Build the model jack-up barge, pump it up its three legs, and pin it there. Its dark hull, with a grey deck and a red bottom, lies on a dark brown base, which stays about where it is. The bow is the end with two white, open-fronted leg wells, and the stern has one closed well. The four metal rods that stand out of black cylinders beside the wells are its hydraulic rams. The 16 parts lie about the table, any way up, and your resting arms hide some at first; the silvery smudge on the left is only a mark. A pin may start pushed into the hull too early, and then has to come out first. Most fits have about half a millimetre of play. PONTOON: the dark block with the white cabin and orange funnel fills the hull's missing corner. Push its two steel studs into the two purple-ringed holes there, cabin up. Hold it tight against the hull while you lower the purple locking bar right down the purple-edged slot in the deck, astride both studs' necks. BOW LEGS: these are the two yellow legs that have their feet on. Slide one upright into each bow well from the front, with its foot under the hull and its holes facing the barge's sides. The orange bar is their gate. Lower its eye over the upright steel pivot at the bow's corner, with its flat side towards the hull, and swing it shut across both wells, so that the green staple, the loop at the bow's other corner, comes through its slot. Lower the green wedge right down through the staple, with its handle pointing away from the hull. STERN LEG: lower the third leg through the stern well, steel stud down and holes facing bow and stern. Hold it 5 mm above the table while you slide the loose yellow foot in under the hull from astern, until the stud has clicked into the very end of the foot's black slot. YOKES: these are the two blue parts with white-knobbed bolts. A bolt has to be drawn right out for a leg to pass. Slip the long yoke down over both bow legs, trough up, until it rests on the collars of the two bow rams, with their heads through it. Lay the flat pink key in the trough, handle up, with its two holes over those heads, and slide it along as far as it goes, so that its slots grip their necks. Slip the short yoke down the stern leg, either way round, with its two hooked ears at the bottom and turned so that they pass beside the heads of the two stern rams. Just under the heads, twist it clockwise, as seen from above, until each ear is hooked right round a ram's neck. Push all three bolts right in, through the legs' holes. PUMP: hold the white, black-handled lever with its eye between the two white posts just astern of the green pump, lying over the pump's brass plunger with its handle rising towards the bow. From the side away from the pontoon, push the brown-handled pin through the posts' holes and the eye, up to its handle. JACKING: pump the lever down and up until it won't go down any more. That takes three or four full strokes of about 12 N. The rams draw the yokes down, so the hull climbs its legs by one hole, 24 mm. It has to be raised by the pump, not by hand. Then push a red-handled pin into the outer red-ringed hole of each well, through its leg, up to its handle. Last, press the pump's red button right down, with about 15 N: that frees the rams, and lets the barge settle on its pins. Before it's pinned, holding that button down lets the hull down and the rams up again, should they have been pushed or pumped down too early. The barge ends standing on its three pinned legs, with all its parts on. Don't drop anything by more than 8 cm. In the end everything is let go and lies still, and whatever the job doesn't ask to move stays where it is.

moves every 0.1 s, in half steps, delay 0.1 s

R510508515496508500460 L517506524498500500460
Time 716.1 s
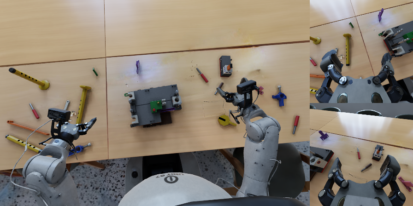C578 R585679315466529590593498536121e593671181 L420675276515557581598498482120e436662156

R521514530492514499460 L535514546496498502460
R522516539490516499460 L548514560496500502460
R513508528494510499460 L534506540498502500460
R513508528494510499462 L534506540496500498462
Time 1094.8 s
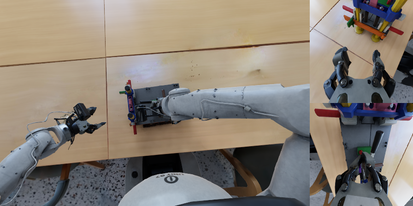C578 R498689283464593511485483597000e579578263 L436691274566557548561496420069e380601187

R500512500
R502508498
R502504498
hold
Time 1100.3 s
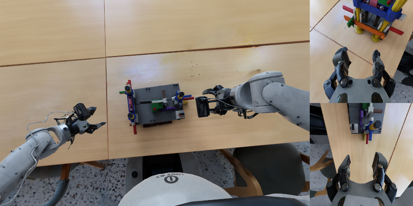C578 R553660284466593510484484597069e632579229 L436691274566557548561496421069e380601187

R529496509
R523496509
R521496508
R519498506
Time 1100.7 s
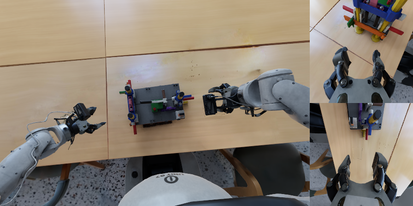C578 R558659286466593510485484597069e635582226 L436691274566557548561496421069e380601187

R517498506
R515498506
R515498506
R511498505
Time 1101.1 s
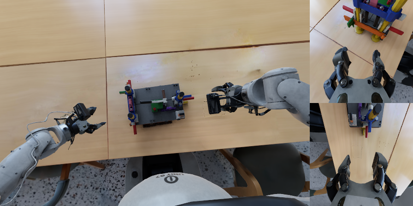C578 R561659287466593510485484598069e636583224 L436691274566557548561496421069e380601187

R506498505
R504498502
hold
hold
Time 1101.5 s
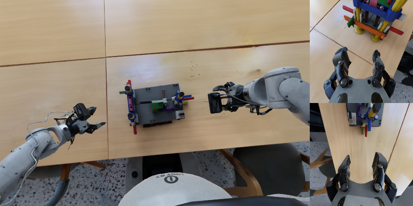C578 R562659287466593510485484598069e636584224 L436691274566557548561496421069e380601187

hold
hold
hold
hold
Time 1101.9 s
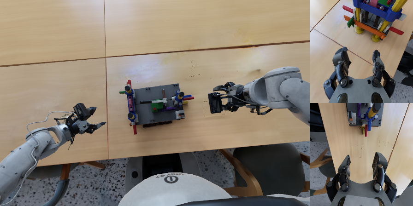C578 R562659287466593510485484597069e636584224 L436691274566557548561496421069e380601187

hold
hold
hold
hold
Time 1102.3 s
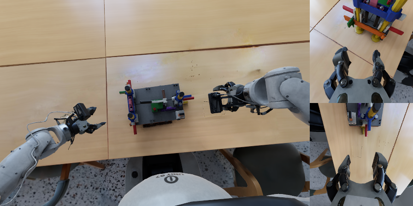C578 R563659287466593510485484597069e636584224 L436691274566557548561496421069e380601187

hold
hold
hold
hold
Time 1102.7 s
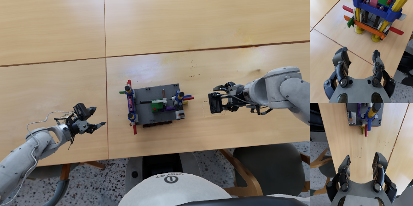C578 R563659287466593511485484597069e636584224 L436691274566557548561496421069e380601187

done
